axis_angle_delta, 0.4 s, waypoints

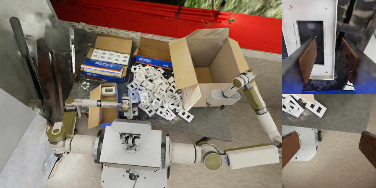R 310 -475 395, 1 -1 -100, -1 -100 1, 84. L 356 69 18, 2 -8 -100, -99 -16 -1, 33. Camera -148 -43 1386, 45 3 -89, 8 -100 1

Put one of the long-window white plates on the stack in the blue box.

left position: -0.4 -0.4 -0.1; rotation: -0.34 0.03 -0.94 0.8; gripper: 0.0
